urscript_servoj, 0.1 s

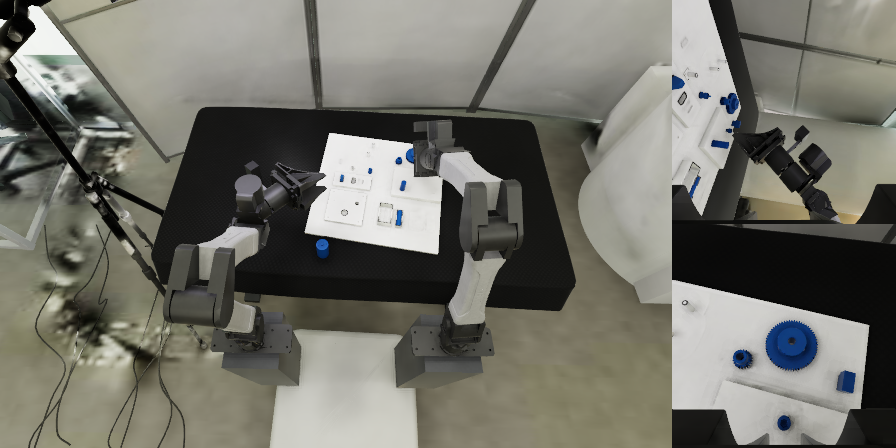R joints 5 113 79 -17 0 0, 481 -210 57, 63 6 -77, 9 -100 0, 26. L joints -5 82 30 44 40 -91, 340 78 202, 70 -71 -10, 15 0 99, 44. Camera -175 28 955, 47 2 -88, 2 -100 -1
servoj([0.0811, 1.9780, 1.3838, -0.2882, -0.0058, -0.0077]) # right
rq_move(165) # right
servoj([-0.0797, 1.4243, 0.5222, 0.7609, 0.7041, -1.5881]) # left
rq_move(104) # left

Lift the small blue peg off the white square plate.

servoj([0.0863, 2.0307, 1.4050, -0.2493, 0.0042, 0.0022]) # right
rq_move(166) # right
rq_move(103) # left
